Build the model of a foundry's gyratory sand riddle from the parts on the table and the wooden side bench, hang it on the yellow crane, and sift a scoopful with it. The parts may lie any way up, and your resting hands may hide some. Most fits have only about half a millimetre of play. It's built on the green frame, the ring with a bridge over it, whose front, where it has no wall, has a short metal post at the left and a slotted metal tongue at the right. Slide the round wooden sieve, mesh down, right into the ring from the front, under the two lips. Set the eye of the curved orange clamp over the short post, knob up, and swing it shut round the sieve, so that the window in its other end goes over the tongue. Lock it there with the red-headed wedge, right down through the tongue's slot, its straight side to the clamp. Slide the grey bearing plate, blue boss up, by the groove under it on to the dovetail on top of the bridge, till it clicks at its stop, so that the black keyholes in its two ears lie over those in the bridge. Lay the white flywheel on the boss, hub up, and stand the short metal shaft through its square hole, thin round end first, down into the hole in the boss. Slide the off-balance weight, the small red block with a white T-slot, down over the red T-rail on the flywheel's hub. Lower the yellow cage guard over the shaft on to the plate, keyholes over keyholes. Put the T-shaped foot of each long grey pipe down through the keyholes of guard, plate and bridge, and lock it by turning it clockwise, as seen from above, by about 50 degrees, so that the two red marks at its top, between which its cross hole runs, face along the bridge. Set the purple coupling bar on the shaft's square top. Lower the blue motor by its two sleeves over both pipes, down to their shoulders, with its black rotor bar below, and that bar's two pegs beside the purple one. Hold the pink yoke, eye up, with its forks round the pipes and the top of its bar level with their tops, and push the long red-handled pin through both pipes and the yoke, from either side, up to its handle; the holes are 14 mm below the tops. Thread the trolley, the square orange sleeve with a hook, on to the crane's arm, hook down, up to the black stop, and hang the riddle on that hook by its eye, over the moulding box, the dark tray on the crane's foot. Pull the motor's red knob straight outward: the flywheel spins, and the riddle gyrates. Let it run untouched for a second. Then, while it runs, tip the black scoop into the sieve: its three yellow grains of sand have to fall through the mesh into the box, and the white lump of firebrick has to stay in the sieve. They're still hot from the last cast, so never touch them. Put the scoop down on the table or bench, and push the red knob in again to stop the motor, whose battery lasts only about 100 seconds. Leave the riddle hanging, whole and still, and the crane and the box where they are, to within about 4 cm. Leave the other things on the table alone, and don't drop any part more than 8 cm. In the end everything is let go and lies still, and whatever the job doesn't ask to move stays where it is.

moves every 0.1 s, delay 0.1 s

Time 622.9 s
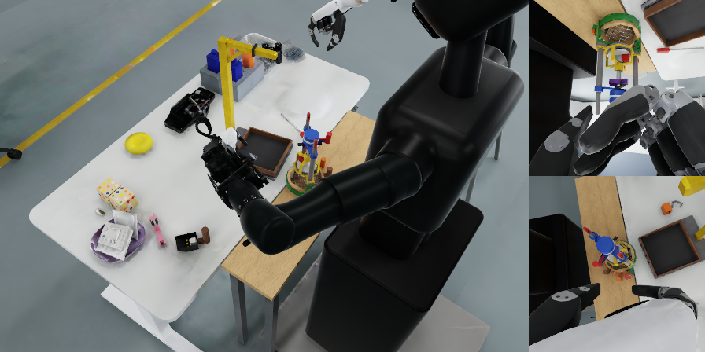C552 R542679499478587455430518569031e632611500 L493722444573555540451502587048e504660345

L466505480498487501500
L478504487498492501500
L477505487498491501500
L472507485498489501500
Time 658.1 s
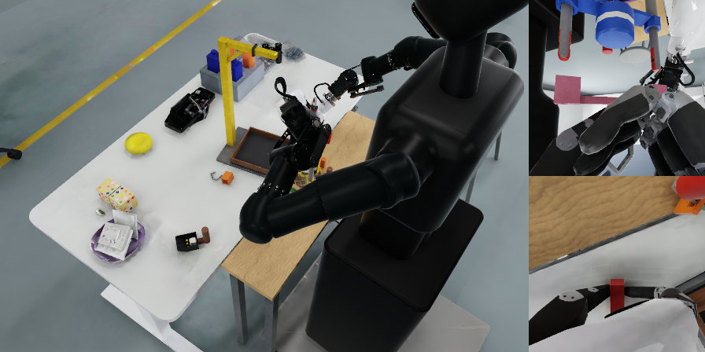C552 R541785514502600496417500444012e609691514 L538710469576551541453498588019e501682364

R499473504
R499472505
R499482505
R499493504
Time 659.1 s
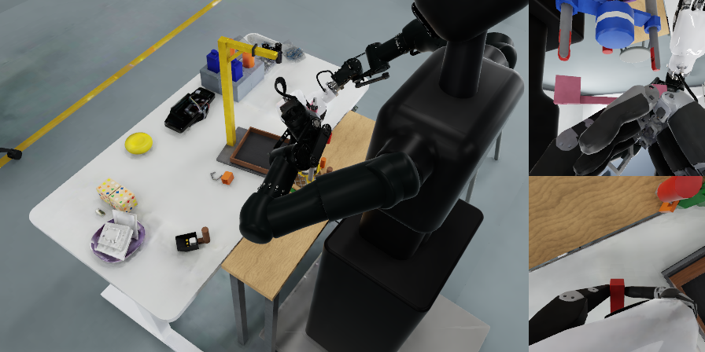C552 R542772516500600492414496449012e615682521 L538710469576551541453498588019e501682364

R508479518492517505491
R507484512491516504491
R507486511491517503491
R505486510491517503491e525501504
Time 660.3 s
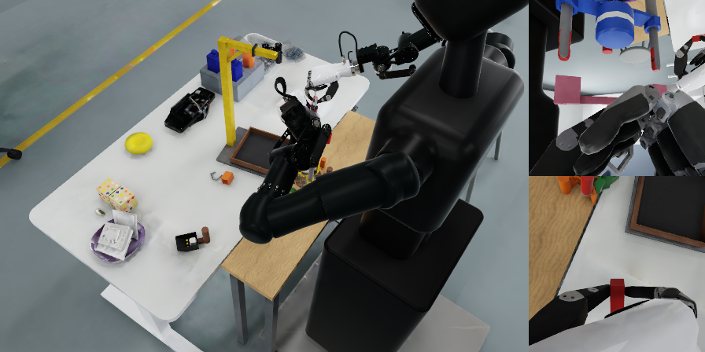C552 R545752528469588464406476524012e639676527 L538710469576551541453498588019e501682364

R502490504489515501491
R501490504489515501491
R501490504489515501491
R501490504489515501491
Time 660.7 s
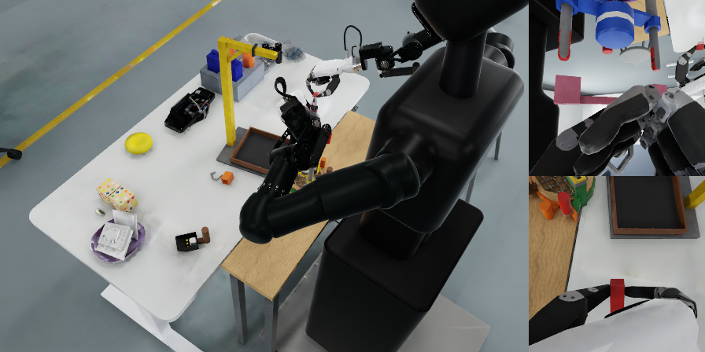C552 R545748530458581459415481549012e642675527 L538710469576551541453498588019e501682364

R501490504489515500491
R501491503488514500491
R500490503488514501491e507503499
R500491503488514500491
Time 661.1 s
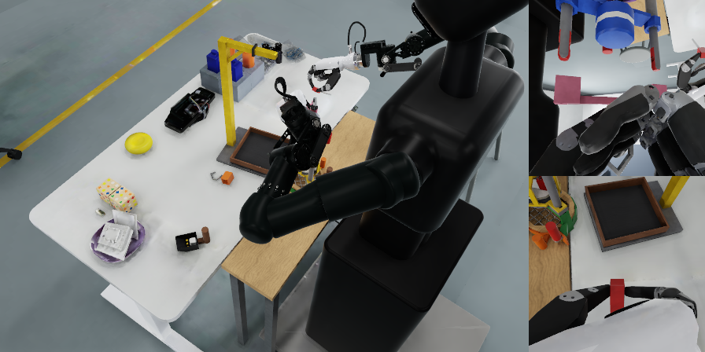C552 R545743532448573456428490569012e644674527 L538710469576551541453498588019e501682364

R502494502487514499491
R499492502487514500491
R498491503488513500491
R498491502487513500491
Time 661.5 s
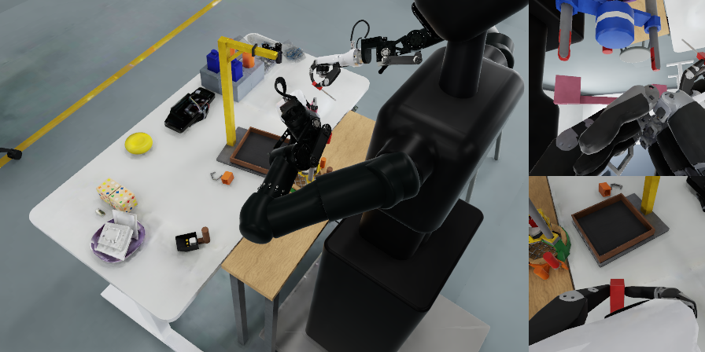C552 R545739534439565455444504583012e646675527 L538710469576551541453498588019e501682364

R498490502487513500491
R497490502487513500491
R496490502487512500491
R495490501486512500491
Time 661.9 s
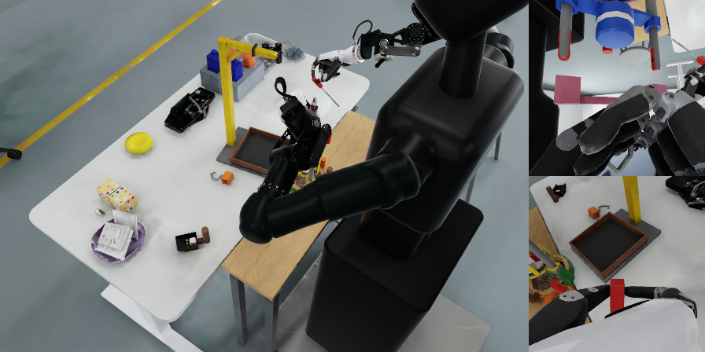C552 R544736535430557456461522589012e645674527 L538710469576551541453498588019e501682364

R495490502486512501491
R495491502486511501491
R496492502486511500491e493489503
R496492502486511500491e492486503
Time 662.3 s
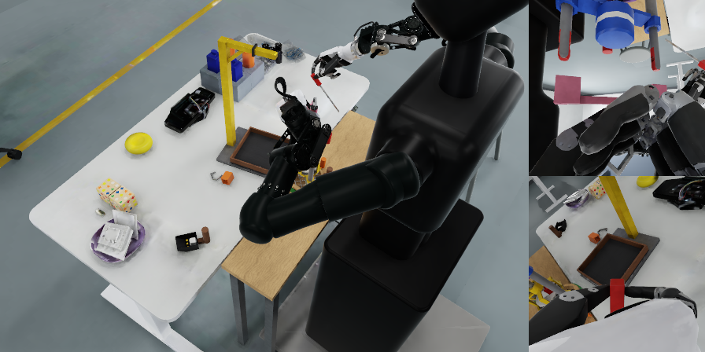C552 R543733535423547457477542588012e644674527 L538710469576551541453498588019e501682364

R492485505487511502491
R494488504486511501491
R495492501485511501491
R494493501485510501491e493491501
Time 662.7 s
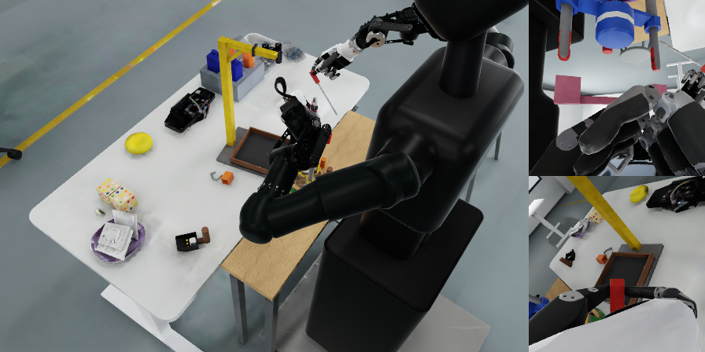C552 R541729536416538461490560579012e642671528 L538710469576551541453498588019e501682364

R495494500484510501491e493489502
R491486504486510502491
R493490503485510502491
R493494500484509502491
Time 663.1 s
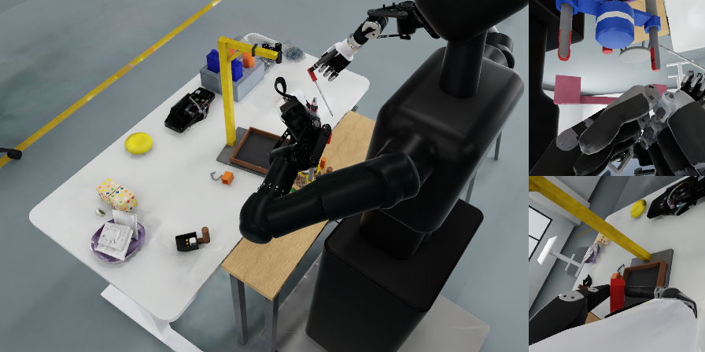C552 R539727535410528466500577563012e640669528 L538710469576551541453498588019e501682364

R495497499484509501491e495495501
R495498499484509502491e495494501
R491490502485509504491
R492494500484508503491
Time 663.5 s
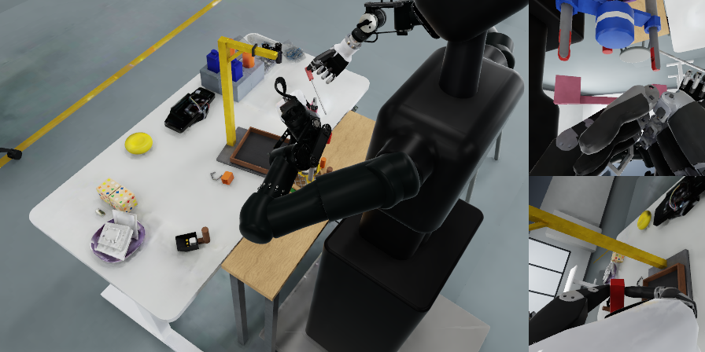C552 R537725535405518473505590542012e638668528 L538710469576551541453498588019e501682364

R493499497483508502491
R496501497490505501491e496496500
R497502497492504501491e496493501
R492494499492504504491
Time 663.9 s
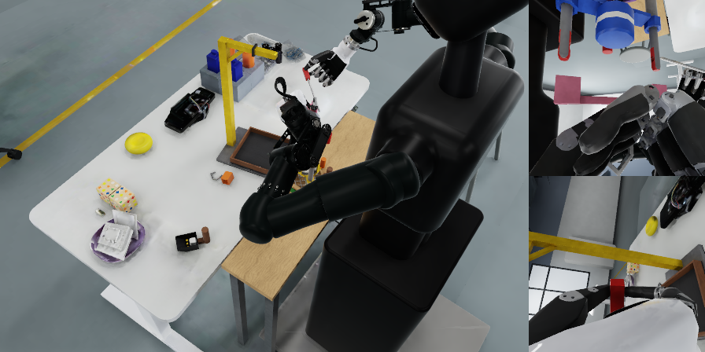C552 R535725533403511479506597523012e637669528 L538710469576551541453498588019e501682364

R493497499491505503491
R497501498494503501491
R498503498496501500491e496494500
R497503497496501501491e494492501
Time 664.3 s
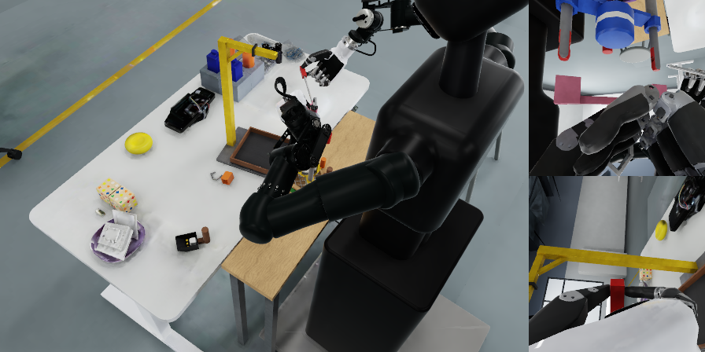C552 R533724533402506483504599513012e636669528 L538710469576551541453498588019e501682364

R493496499498501502491
R495499498498501501491
R496501497498501501491
R496502497497502501491
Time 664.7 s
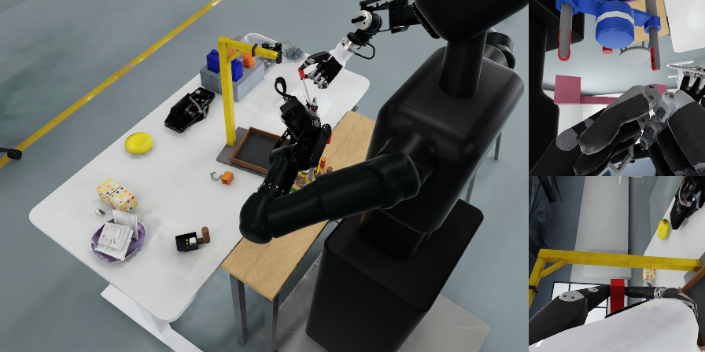C552 R531724532401504485503600509012e634667528 L538710469576551541453498588019e501682364

R497503497497502501491e496496500
R497504497497501501491e495494500
R495497498498501502491
R495498497498501501491
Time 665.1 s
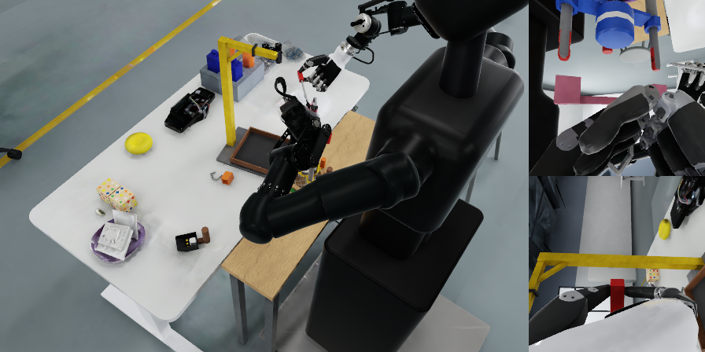C552 R530726531401502487502600505012e633667528 L538710469576551541453498588019e501682364

R496502496497501500491
R496502497497501501491
R498502498
hold
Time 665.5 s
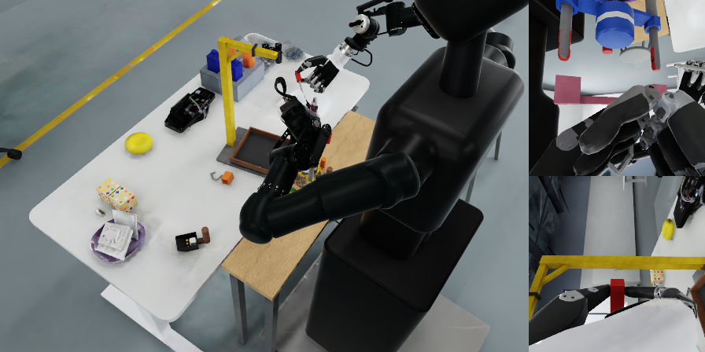C552 R529726530401501488501600502012e632668528 L538710469576551541453498588019e501682364

Re498495500
Re498495500
R498497500
hold
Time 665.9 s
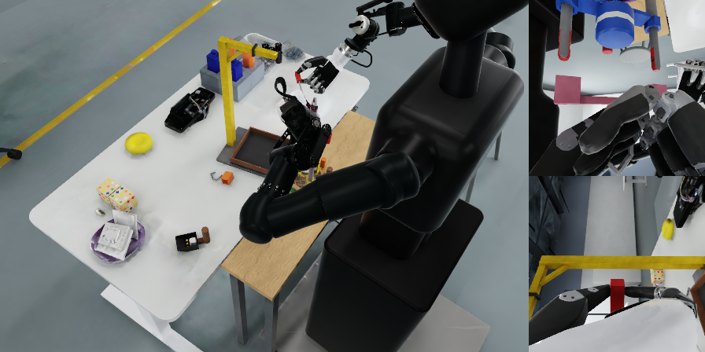C552 R529726530401500488500600501012e631667528 L538710469576551541453498588019e501682364

R501502500
R501502500
hold
hold
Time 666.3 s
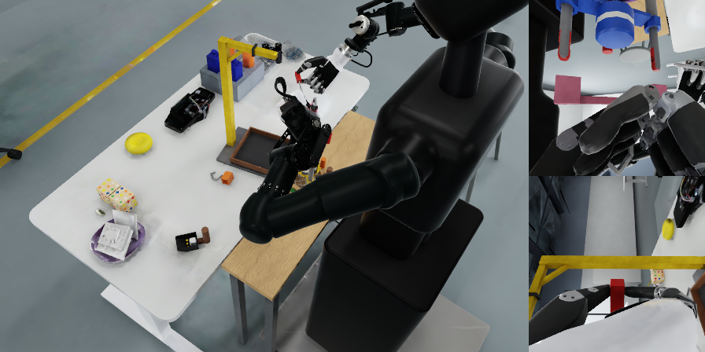C552 R529726530401501488501600501012e631667528 L538710469576551541453498588019e501682364

hold
R500500498 L500502500
R500500497 L501503500
R501501495500500501491 L501505500e497490501
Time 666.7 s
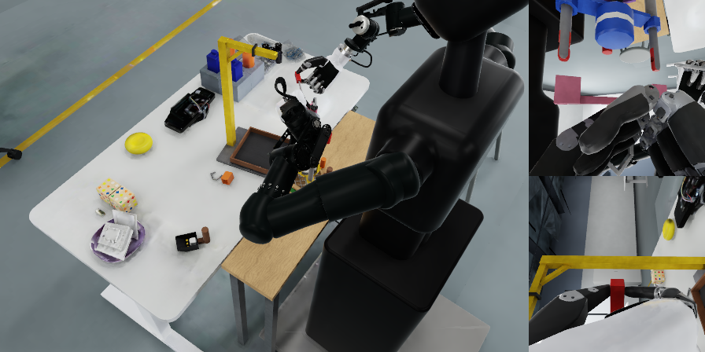C552 R529726529401500488500600501012e631667528 L538710469575551541453497588019e501681364

R502501496 L501505500e496487502
R502501495499499501491 L498504500499500501490
R502501496 L499504500
R502501496e500495500 L500505500
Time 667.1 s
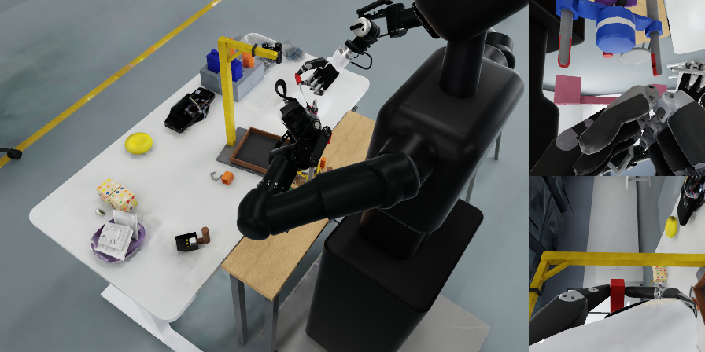C552 R529726527401499487499600501012e632667528 L538712469575551541453498588019e500678364

R502501496500500501491e500494500 L501505500e497490503
R499497496 L501505501500500501490e496487503
R500499496 L498504500
R501501497 L499502500
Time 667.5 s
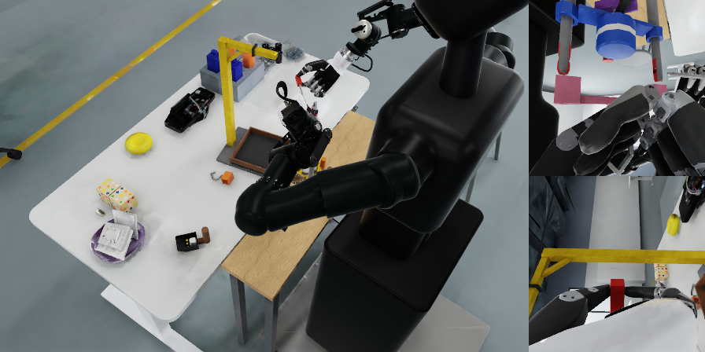C552 R529726526401497487497600501012e632666528 L538714469575552541454498589019e499676365

hold
Le499494501
Le499494501
hold
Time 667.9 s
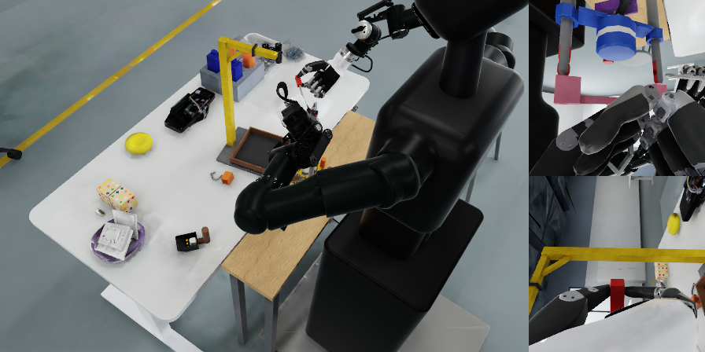C552 R529726525401497487497600501012e632666528 L538714469575552541454498589019e499675365

hold
hold
hold
hold
hold
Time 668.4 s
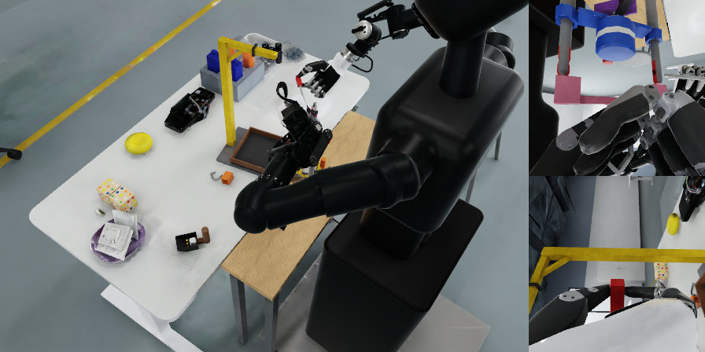C552 R529727525401498487497600501012e632666528 L538714469575552541454497589019e499674365

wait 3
L500500500
hold
L500500500e499495501
Le499495501
L500499500
hold
